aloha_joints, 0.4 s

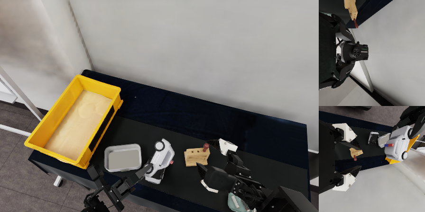R joints -35 -51 68 -116 -4 38 18, 522 -39 248, 54 49 -69, 82 -13 55, 83. L joints 17 22 -21 -84 88 4 -51, 409 109 320, 76 -57 31, -39 -1 92, 76. Camera 179 20 1058, 51 17 -84, 31 -95 0
[0.291, 0.386, -0.367, -1.458, 1.537, 0.078, -0.885, 0.92, -0.609, -0.889, 1.180, -2.027, -0.073, 0.660, 0.308, 1.00]

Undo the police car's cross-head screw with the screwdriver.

[0.291, 0.386, -0.367, -1.458, 1.537, 0.078, -0.885, 0.43, -0.758, -0.821, 1.319, -1.975, 0.109, 0.724, 0.463, 1.00]
